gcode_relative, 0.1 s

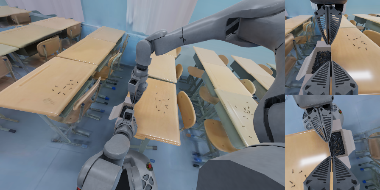R 454 -132 97, -9 7 -99, 62 79 0, 5. L 380 -103 55, 73 -34 -60, -43 -90 0, 2. Base. Head -18 48. Camera 54 8 613, 63 -29 -72, -26 -95 17

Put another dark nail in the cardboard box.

T1 G91 G1 X-1.9 Y12.9 Z-5.9 A0.5 B0.5 C3.6 S0.0
T2 G91 G1 X0.0 Y0.0 Z0.0 A0.0 B0.0 C0.0 S0.0
